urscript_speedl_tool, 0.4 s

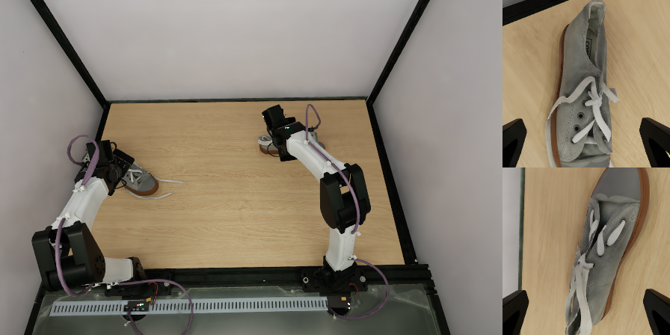R 135 846 597, 26 79 56, 14 54 -83, 92. L -463 860 480, -28 80 54, 52 -34 78, 92. Camera 978, 0 87 50, 100 1 0

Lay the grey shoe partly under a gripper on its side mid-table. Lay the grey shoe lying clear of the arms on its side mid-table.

speedl(in_tool([-0.011, -0.005, 0.001, 0.00, 0.02, 0.00]), a=5) # right
rq_move(0) # right
speedl(in_tool([-0.001, 0.001, -0.001, 0.00, 0.00, 0.01]), a=5) # left
rq_move(0) # left
